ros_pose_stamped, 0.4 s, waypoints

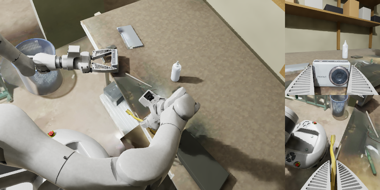R 457 -185 52, -10 42 -90, 97 23 0, 15. L 549 163 40, 83 -56 0, -56 -83 0, 101. Camera 97 -619 1127, 34 42 -84, 79 -61 1
right_pose: {position: {x: 0.4573, y: -0.1846, z: 0.0515}, orientation: {x: -0.604, y: -0.765, z: -0.138, w: 0.174}}
right_gripper: {position: 0.0145}
left_pose: {position: {x: 0.5492, y: 0.1633, z: 0.0403}, orientation: {x: 0.677, y: -0.209, z: 0.675, w: 0.207}}
left_gripper: {position: 0.1013}

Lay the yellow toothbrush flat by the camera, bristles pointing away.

right_pose: {position: {x: 0.4573, y: -0.1846, z: 0.0515}, orientation: {x: -0.604, y: -0.766, z: -0.137, w: 0.175}}
right_gripper: {position: 0.0070}
left_pose: {position: {x: 0.5503, y: 0.1637, z: 0.0408}, orientation: {x: 0.677, y: -0.208, z: 0.675, w: 0.206}}
left_gripper: {position: 0.0978}
